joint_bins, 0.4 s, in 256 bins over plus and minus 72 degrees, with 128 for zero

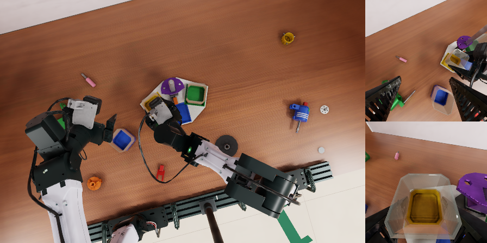R joints 49 120 55 32 23 15, 376 89 43, 80 33 -50, 38 -93 0, 64. L joints 9 88 67 -38 26 36, 380 239 175, 54 -36 -76, -56 -83 0, 93. Camera 263 22 888, 4 -1 -100, -26 -97 0

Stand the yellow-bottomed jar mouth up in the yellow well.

129 128 129 127 129 129 145 128 128 128 128 128 128 255
